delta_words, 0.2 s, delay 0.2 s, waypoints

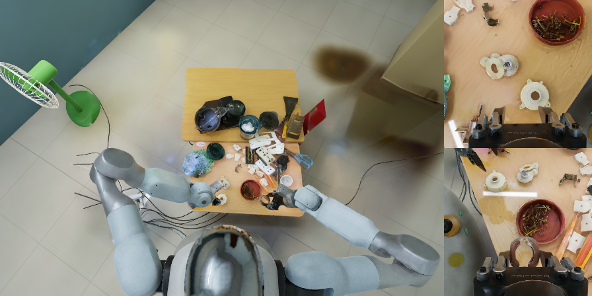R 206 1252 212, -40 91 13, 45 7 89, 47. L -36 1297 241, 17 97 16, 57 4 -82, 52. Camera 1354, 0 93 36, 100 0 0

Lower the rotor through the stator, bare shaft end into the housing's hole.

R left 106 down 3 away 12 tipaway 2 ccw 30 close 12 L left 96 up 26 away 14 tipaway 13 cw 10 tipright 9 close 5
